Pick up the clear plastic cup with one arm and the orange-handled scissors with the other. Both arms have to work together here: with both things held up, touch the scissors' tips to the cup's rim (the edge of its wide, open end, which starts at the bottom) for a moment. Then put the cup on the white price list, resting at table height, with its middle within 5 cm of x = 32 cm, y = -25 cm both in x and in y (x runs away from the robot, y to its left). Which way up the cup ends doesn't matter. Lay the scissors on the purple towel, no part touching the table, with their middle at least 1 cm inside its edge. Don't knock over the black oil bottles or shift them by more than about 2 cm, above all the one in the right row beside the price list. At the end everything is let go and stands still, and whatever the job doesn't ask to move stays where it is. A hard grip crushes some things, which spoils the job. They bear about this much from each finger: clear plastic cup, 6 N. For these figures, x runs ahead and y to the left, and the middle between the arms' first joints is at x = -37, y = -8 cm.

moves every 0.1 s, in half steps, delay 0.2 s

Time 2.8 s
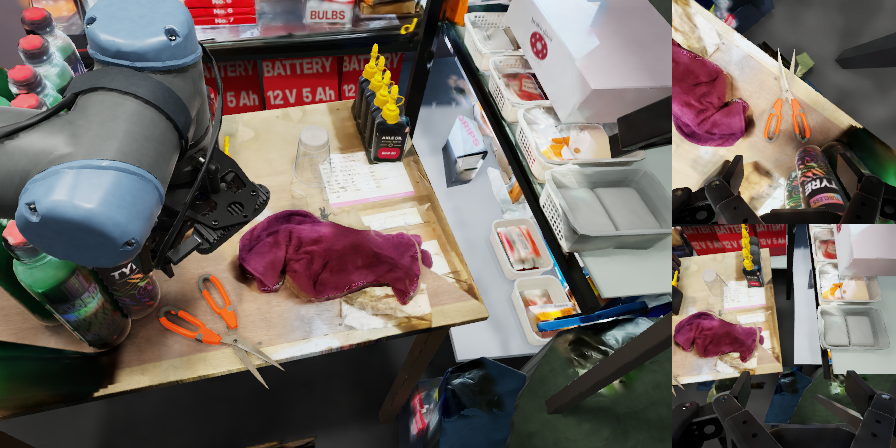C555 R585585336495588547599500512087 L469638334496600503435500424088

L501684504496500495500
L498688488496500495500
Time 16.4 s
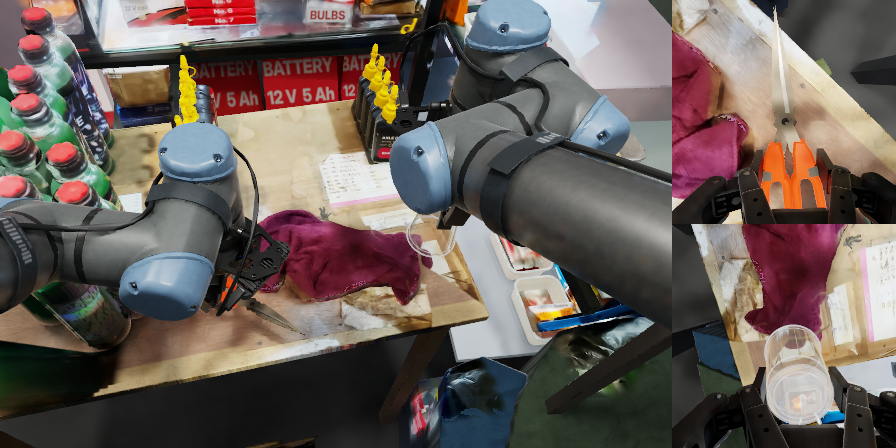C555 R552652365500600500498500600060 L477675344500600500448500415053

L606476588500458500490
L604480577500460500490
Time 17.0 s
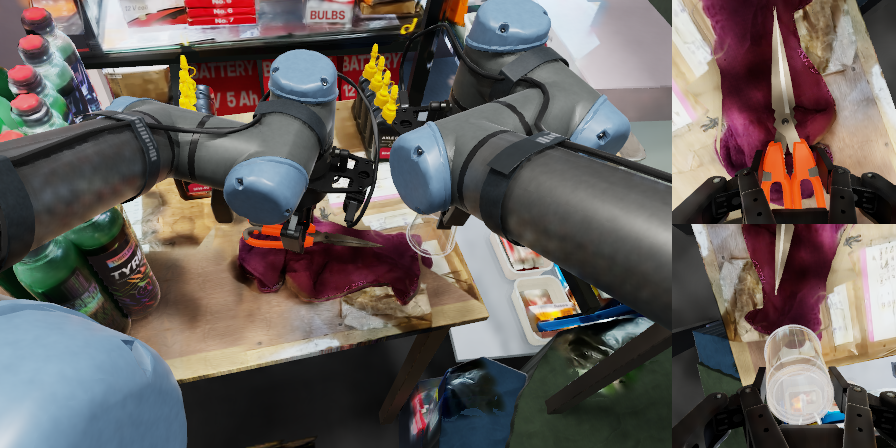C555 R552652365500600500498500600060 L504669365500600500481500402053

L507500505
hold
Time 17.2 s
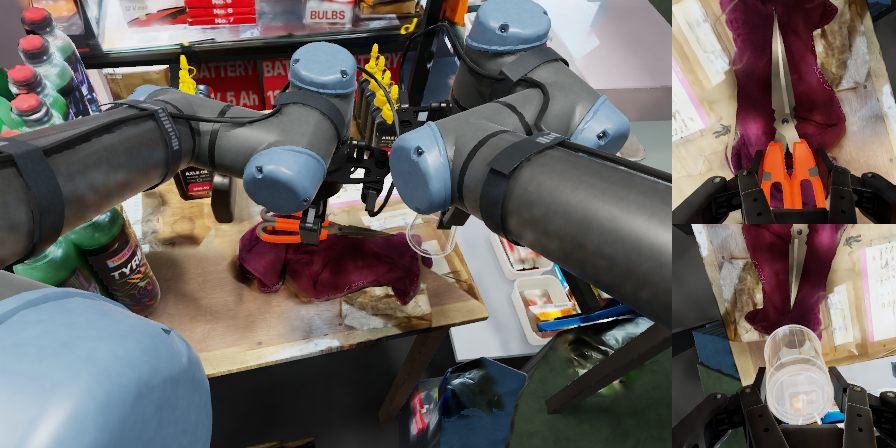C555 R552652365500600500498500600060 L506669366500600500484500401053

hold
hold
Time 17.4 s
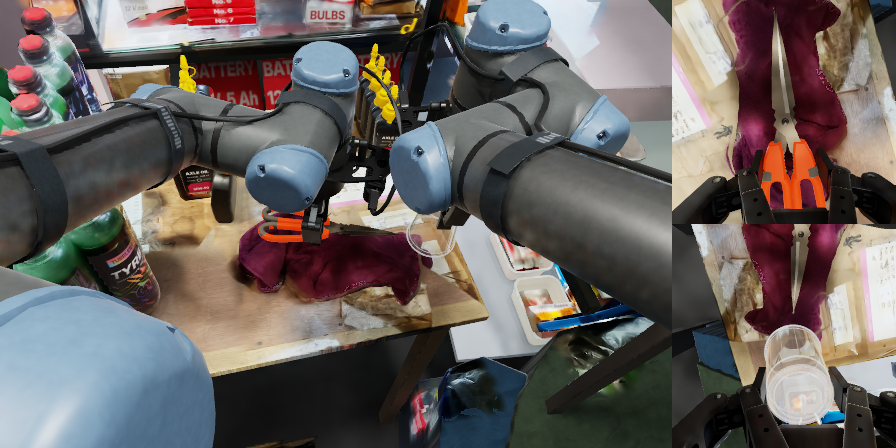C555 R552652365500600500498500600060 L506669366500600500484500401053

hold
L504502499
L507500499
L510500499
L510500499
L510500499
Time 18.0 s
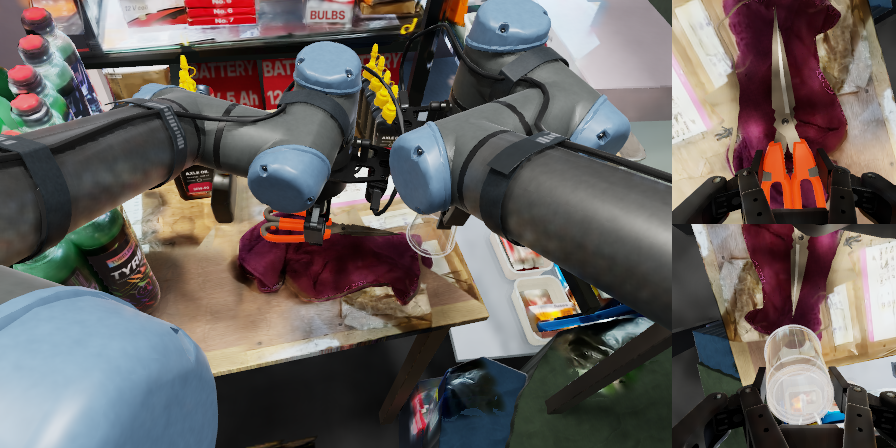C555 R552652365500600500498500600060 L507669366500600500484500401053

L508500501
L507500502
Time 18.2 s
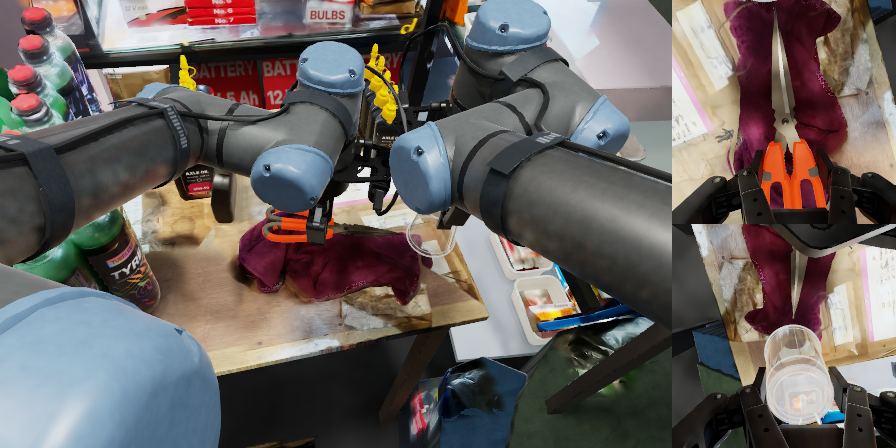C555 R552652365500600500498500600060 L508669366500600500484500401053

L506500500
L504500499
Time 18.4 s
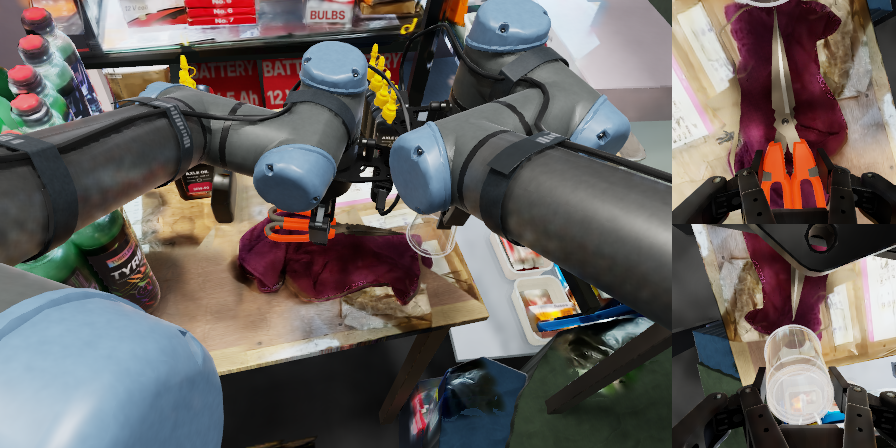C555 R552652365500600500498500600060 L509669366500600500484500401053

L504500499
L506500500
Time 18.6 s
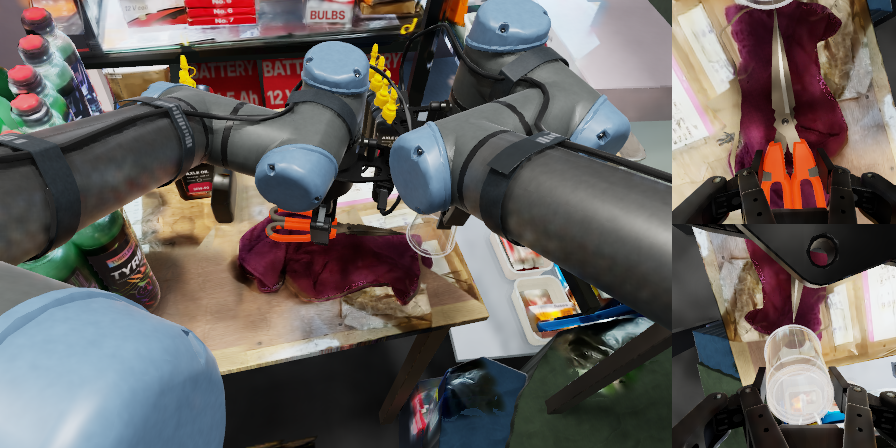C555 R552652365500600500498500600060 L509669366500600500484500401053

L507500499
L506500500
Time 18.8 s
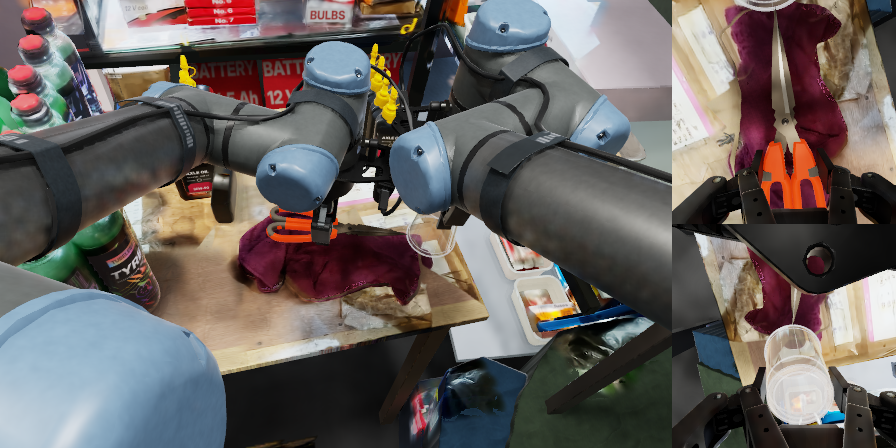C555 R552652365500600500498500600060 L510669366500600500484500401053

L504502499
L506502500
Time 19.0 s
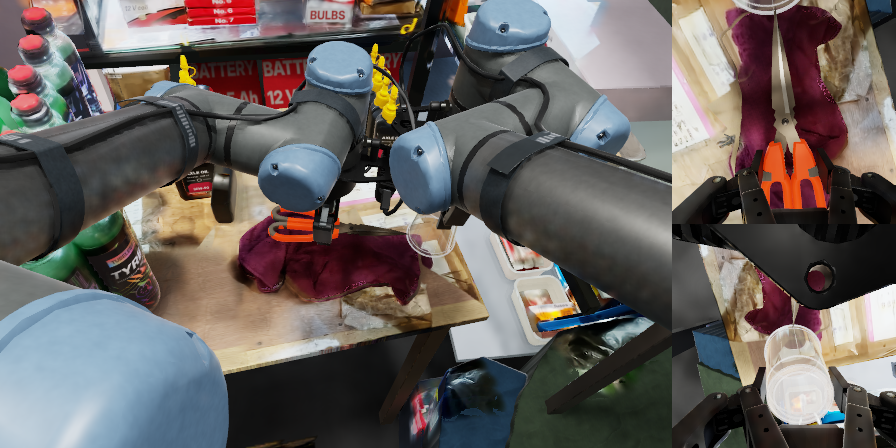C555 R552652365500600500498500600060 L510669366500600500484500401053

L506502500
L506502500
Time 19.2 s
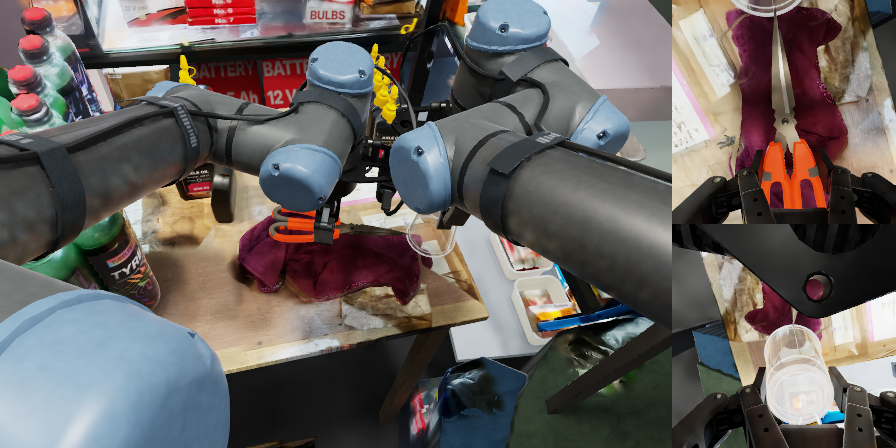C555 R552652365500600500498500600060 L511669366500600500484500401053

hold
hold
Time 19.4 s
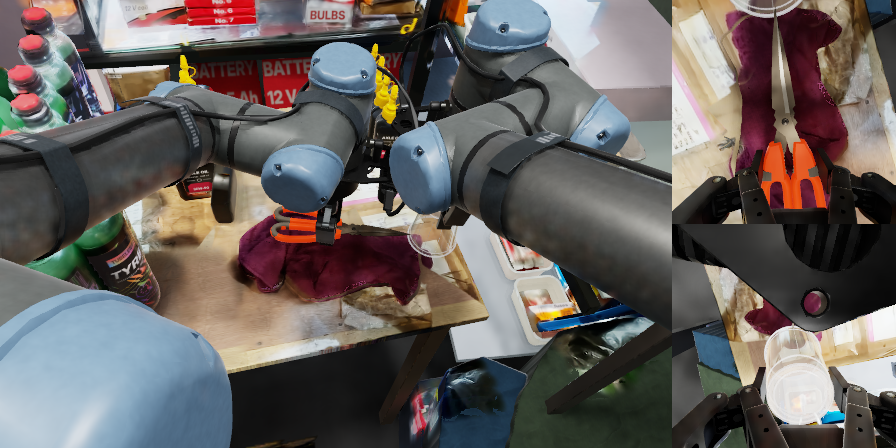C555 R552652365500600500498500600060 L511669366500600500484500401053

hold
hold
